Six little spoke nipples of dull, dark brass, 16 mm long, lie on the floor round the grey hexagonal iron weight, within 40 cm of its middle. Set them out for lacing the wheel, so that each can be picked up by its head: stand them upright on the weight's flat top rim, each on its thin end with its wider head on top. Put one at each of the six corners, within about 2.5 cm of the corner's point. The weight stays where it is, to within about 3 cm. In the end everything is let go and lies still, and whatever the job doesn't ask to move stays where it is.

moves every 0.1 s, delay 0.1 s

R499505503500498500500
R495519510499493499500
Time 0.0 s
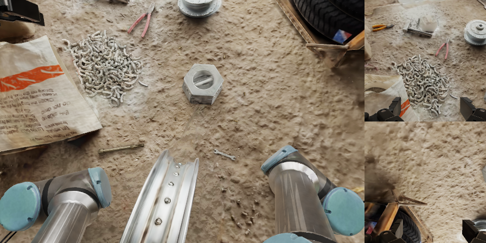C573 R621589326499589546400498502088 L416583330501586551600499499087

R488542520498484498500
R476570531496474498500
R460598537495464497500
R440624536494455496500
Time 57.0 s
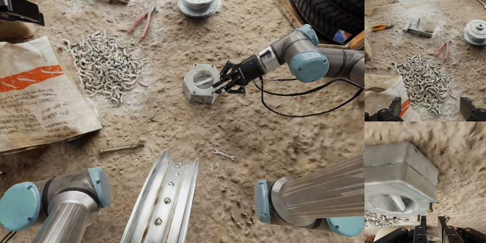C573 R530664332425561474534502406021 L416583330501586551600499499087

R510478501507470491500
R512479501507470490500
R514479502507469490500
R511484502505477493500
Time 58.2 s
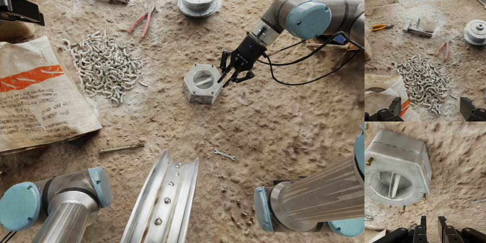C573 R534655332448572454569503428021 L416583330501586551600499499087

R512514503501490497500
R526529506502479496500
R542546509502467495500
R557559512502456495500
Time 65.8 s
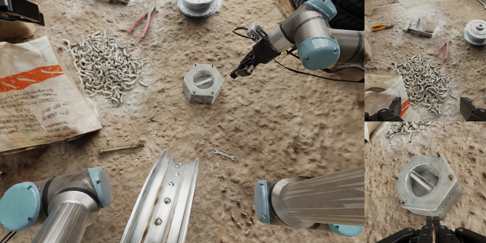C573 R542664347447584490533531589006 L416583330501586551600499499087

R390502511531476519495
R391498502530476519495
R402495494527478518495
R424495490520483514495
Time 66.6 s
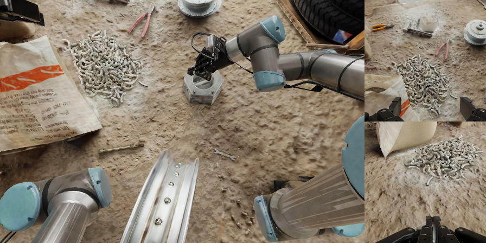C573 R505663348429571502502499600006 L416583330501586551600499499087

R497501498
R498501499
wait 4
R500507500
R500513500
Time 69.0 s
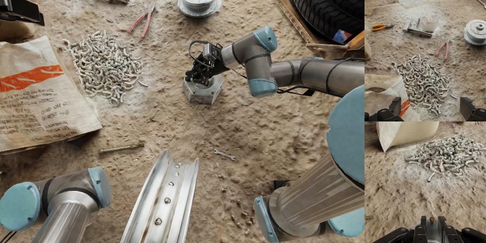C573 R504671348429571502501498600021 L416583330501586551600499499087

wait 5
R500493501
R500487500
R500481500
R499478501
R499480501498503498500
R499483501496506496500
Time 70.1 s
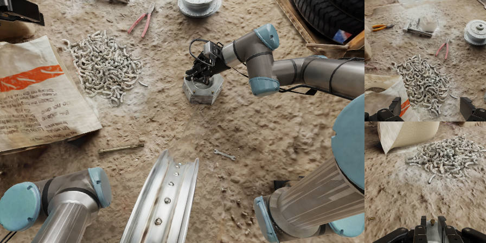C573 R504668348429571501501499600021 L416583330501586551600499499087

R500487500494509494500
R499489499493511493500
R499488498490515490500
R499487497488519488500
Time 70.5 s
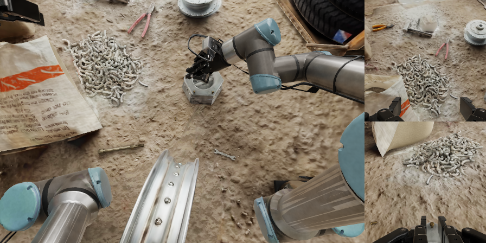C573 R504665348432574503507503600021 L416583330501586551600499499087

R499486496486522486500
R498485495485523485500
R498485494484524485500
R497485492484525484500
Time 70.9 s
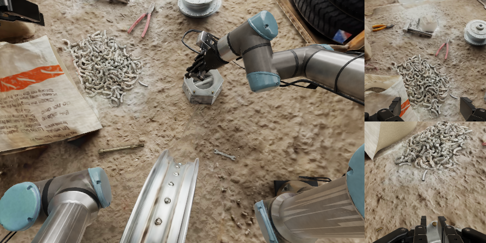C573 R504662347441581505525512596021 L416583330501586551600499499087

R497486491484525484500
R497486490484525484500
R497486490484525484500
R497486489484525484500
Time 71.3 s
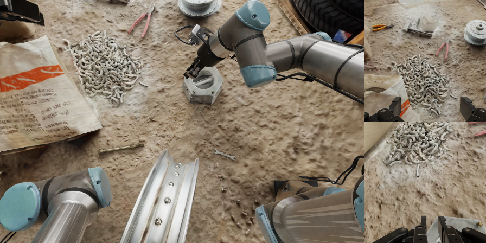C573 R503659345455589503549521585021 L416583330501586551600499499087

R497486489484525484500
R497486489484525484500
R496486489484525484500
R496487488484525484500
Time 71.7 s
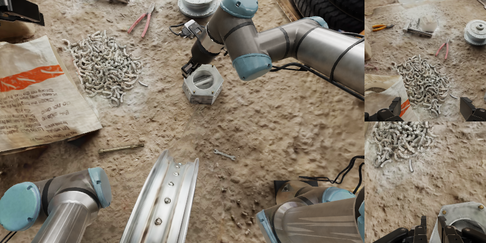C573 R503656342466594499566524572021 L416583330501586551600499499087

R497491491488519487500
R498494493492513491500
R499496496495507495500
R499498498498504497500
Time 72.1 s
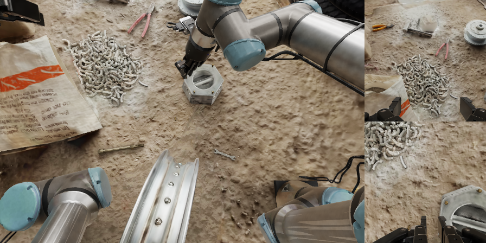C573 R502653340476597494579523557021 L416583330501586551600499499087

hold
hold
hold
hold
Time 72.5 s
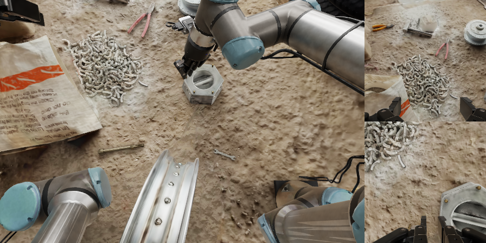C573 R502653340477597493581522554021 L416583330501586551600499499087

hold
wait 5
R498504497499501500500
R493516489499504497500
R487533478498508494500
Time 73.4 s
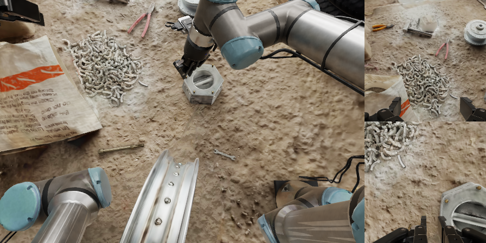C573 R502653340478597493581522554021 L416583330501586551600499499087

R481552463498514490500
R477567450499518487500
R476576440501522485500
R478578434502523485500
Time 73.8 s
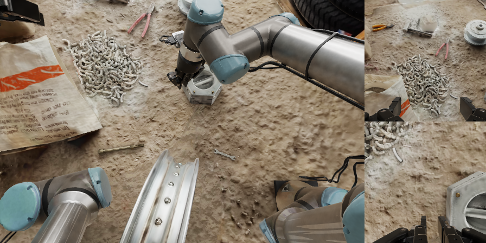C573 R498664332484599494587517546021 L416583330501586551600499499087

R482574434504523486500
R487565440504521488500
R492549452504516491500
R496533468503511494500
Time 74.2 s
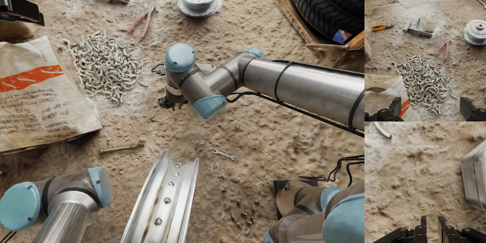C573 R493681317495600498596505529021 L416583330501586551600499499087

R499519481502506497500
R500510490501503498500
R501505495
R501503497
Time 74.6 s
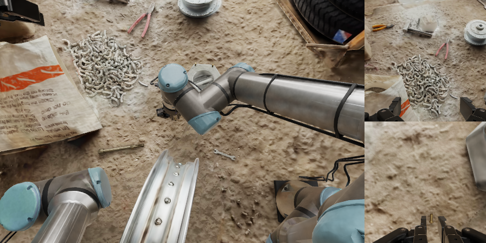C573 R492687311499600500598501522021 L416583330501586551600499499087

R501502498
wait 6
R500505501500498500500
R500511501501497500500
R500511501501497500500
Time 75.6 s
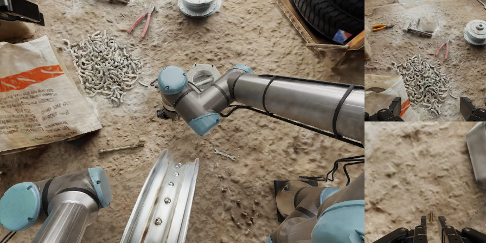C573 R492688311499600500598501522021 L416583330501586551600499499087

R500511500
R500509500
R500507500
R500506500
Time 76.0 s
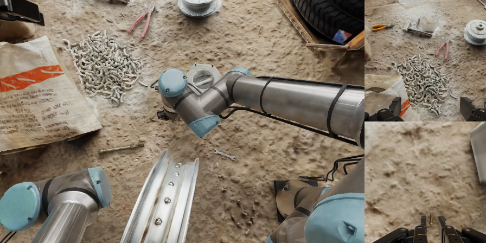C573 R492691311499600501597500524021 L416583330501586551600499499087

R500505500
R500505500
R499503500500499500480
R499502500500499500480
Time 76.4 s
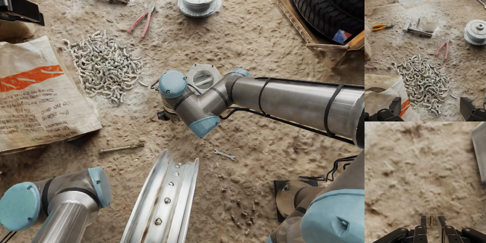C573 R492692311499600501597500524021 L416583330501586551600499499087

R499501500500499500480
hold
R500498500499500500491
R500498500499500500495
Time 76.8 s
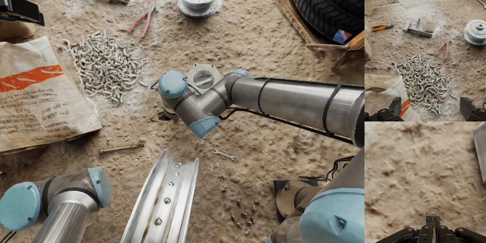C573 R492693311499600501597500524006 L416583330501586551600499499087

R500498500499500500495
R499498500500500500495
R499498501
R499498501
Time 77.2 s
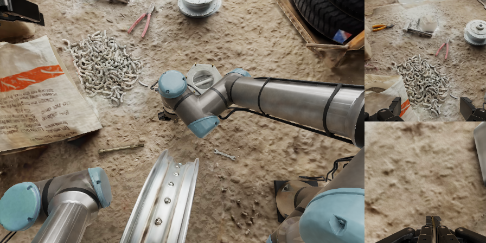C573 R492693310500600500597500525006 L416583330501586551600499499087

R499498501
R499498501
R499493501
R499487501
R500481501
R500483501
R499481501500492500495
R499481502500485500495
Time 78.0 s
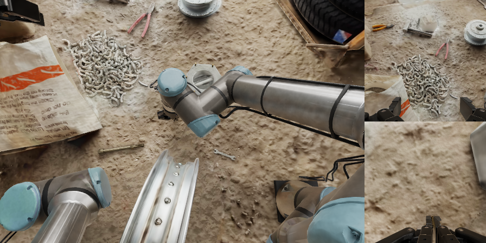C573 R492689311500600501597500525006 L416583330501586551600499499087

R497480503500477500495
R496479504500472500495
R497483503500477500495
R498488502500484500495
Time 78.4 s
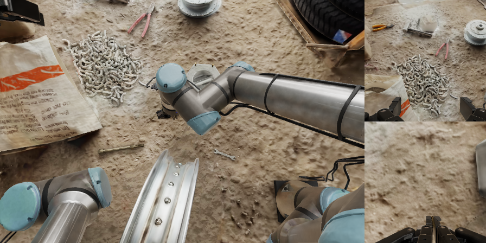C573 R492684311499600501592500540006 L416583330501586551600499499087

R499493501499491500495
R499496501499496500495
R500498500
hold
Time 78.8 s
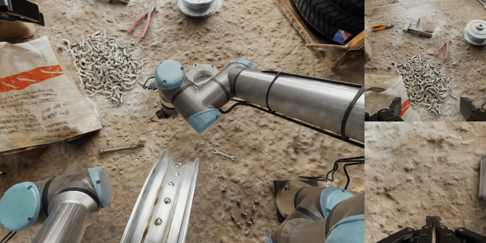C573 R491682312500600501587500549006 L416583330501586551600499499087

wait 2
R500500501500498500495
R499502502500493500495
R498504503500487500495
R497507504500479500495
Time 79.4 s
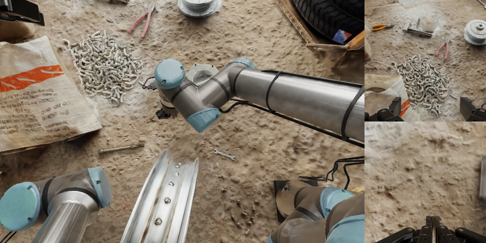C573 R491682312499600500586500551006 L416583330501586551600499499087

R496510505500472500495
R495512505500465500495
R494513506500461500495
R494514506500460500495
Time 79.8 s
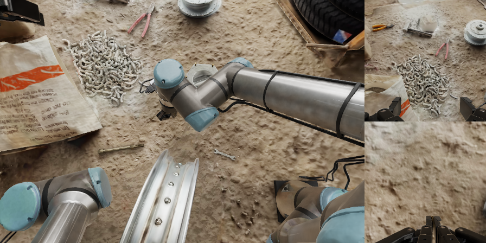C573 R490684313499600500570500571006 L416583330501586551600499499087

R494514506500460500495
R494513505500463500495
R495512504500468500495
R496509503500476500495
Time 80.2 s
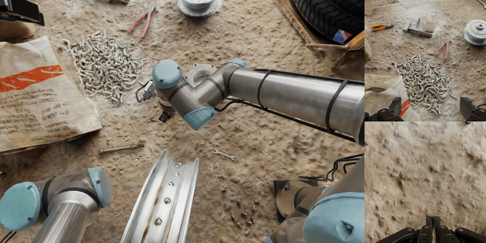C573 R489687314499600500544500590006 L416583330501586551600499499087

R497507502500484500495
R498505501500491500495
R499503500500495500495
R499502500
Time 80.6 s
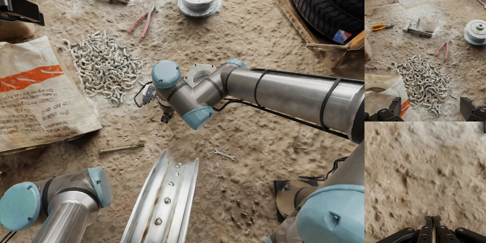C573 R488688315499600500533500594006 L416583330501586551600499499087

hold
hold
hold
R500502499
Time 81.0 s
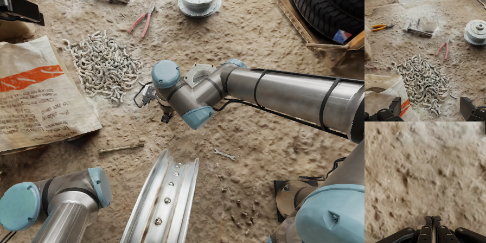C573 R488688315499600500531500595006 L416583330501586551600499499087

R500502499
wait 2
R500504499
R500507499
R500507499
R500507499
R501507500
R501507500
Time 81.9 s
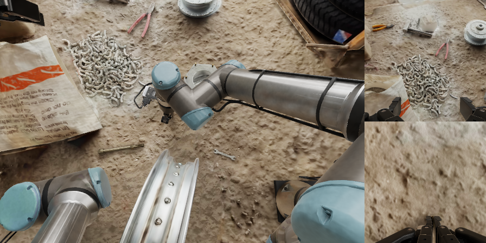C573 R488690315499600500531500595006 L416583330501586551600499499087

R501507500
R501506500
R501505500
R501504500500501500515
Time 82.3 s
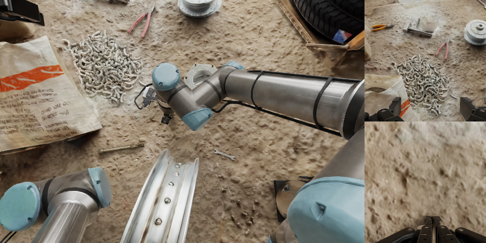C573 R488691315499600500531500595006 L416583330501586551600499499087

R501502500500501500515
R500502500500501500515
R500501500500501500515
R501501500500500500508
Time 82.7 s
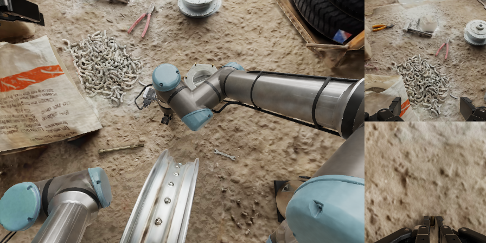C573 R488692315499600500531500595021 L416583330501586551600499499087

hold
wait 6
R500493500
R499487500
R499482500
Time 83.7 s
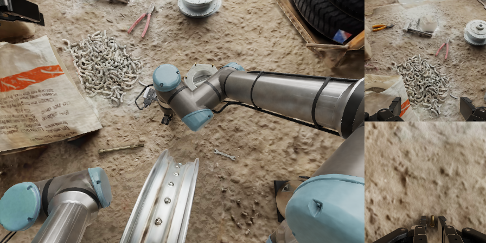C573 R488692315499600500531500595021 L416583330501586551600499499087

R499483500
R499487501
R499492501
R499495501
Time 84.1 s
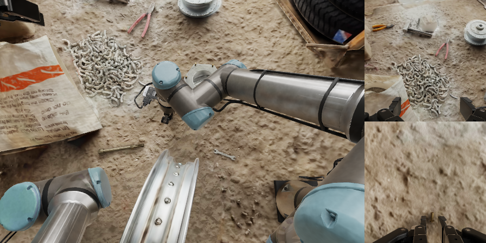C573 R488689314499600500531500595021 L416583330501586551600499499087

R499497501
R499498501
hold
hold
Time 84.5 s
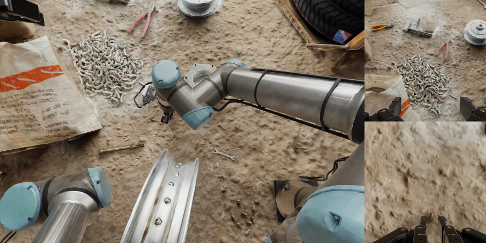C573 R488688315499600500531500595021 L416583330501586551600499499087

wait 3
R499500499502500507500
R499499500504500513500
R499499499506500519500
R500499500508500523500
